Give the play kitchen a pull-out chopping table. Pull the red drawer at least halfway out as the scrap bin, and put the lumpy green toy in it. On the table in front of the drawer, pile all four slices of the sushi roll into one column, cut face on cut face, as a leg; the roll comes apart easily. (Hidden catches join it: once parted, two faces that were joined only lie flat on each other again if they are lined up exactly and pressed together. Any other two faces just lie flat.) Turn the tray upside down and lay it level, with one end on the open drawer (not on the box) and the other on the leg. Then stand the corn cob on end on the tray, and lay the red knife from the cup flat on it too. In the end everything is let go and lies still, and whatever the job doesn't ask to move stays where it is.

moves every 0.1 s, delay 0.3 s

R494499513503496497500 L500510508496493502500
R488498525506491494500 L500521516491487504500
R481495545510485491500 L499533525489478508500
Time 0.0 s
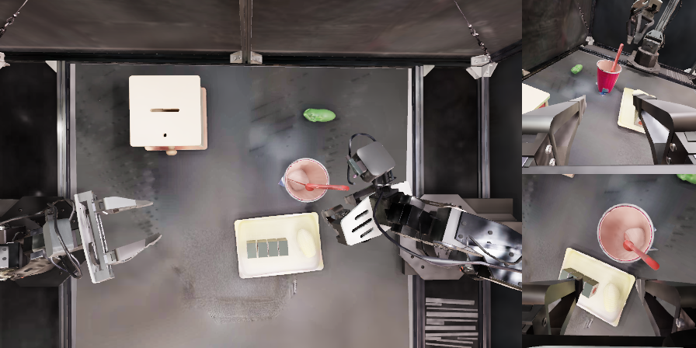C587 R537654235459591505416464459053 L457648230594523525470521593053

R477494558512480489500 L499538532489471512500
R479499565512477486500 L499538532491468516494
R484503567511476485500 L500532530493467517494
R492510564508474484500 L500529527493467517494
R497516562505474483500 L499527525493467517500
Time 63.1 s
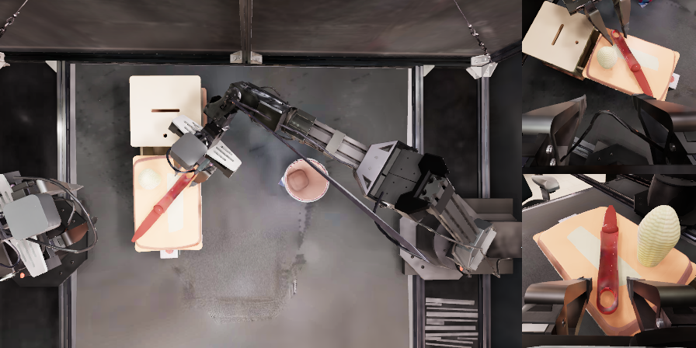C587 R463676246447551432579499438033 L429645238549585522460499592052

R499495500
R499485501
R498475501
R508464498500500500500
R517456495
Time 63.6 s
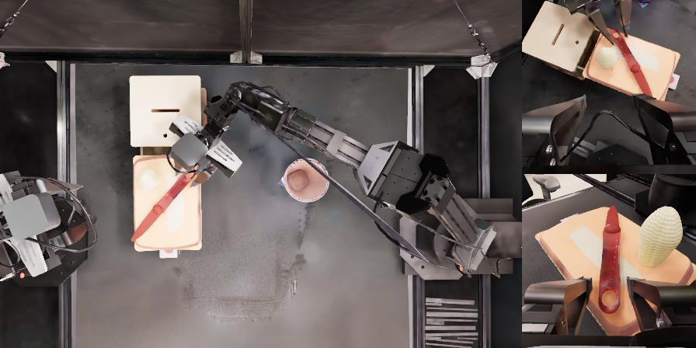C587 R463675246448551432579498438034 L429645238548585522460499592052

R532462493499500500500
R541473491
R543479490
R542482490500500501500
R533486490
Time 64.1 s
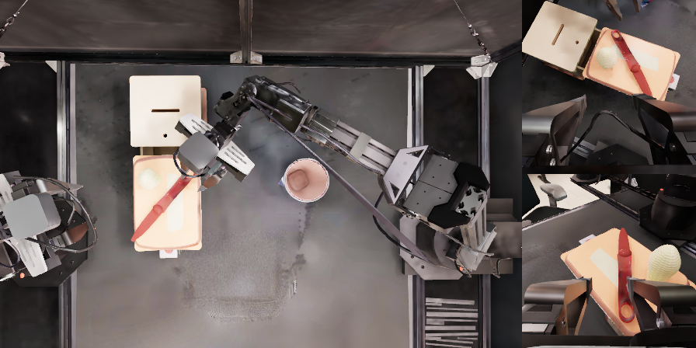C587 R473659243448551431579498438034 L429645238548585522460499592052

R525491492
R513497495
R505503497
R500504499
R499505500
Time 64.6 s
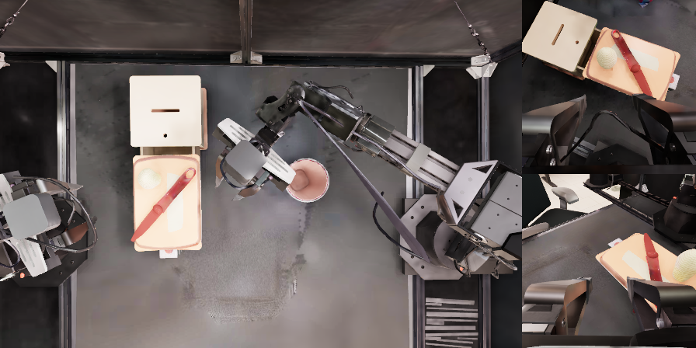C587 R487652240447551432579499439034 L429645238548585522460499592052

R499505500
R499505500
R499505500
R499504500
R500504500
R499504500
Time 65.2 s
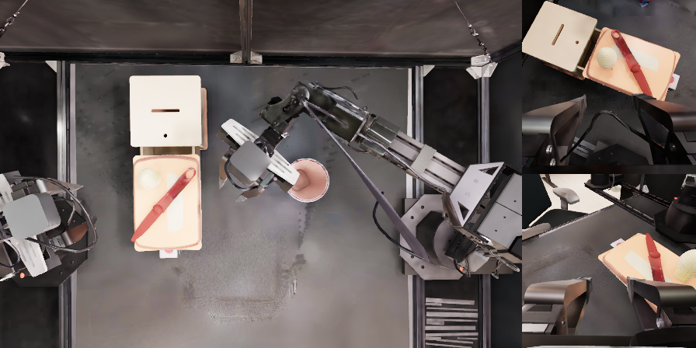C587 R488652240447550432579499439034 L429645238548585522460499592052

R500504500
R500503500
hold
hold
hold
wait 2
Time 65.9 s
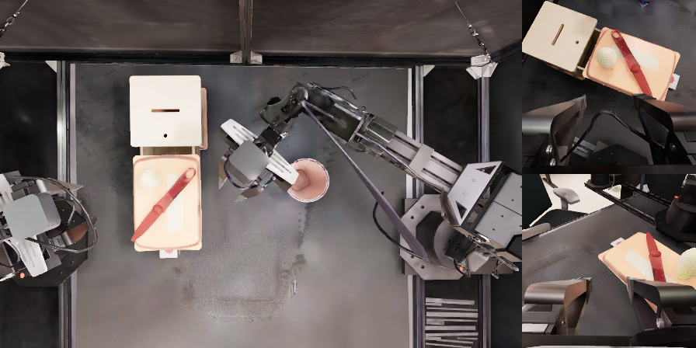C587 R487653240448551431579498439034 L429645238548585522460499592052

hold
hold
hold
hold
hold
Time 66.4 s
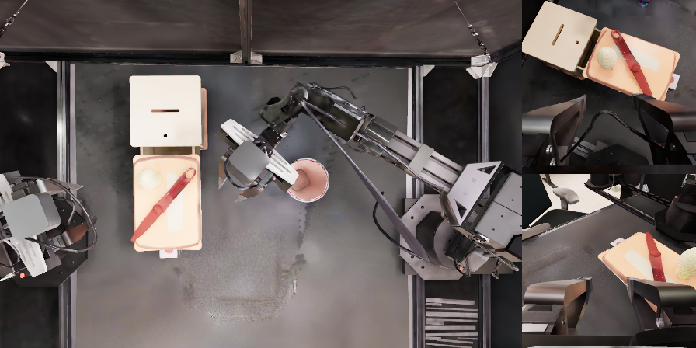C587 R487653240448551431579498438034 L429645238549585522460499592052

hold
hold
hold
hold
hold
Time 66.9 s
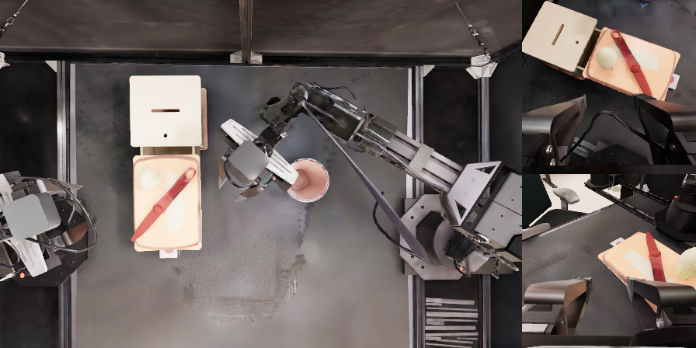C587 R487653240448551431579498438034 L429645238549585522460499592052

done
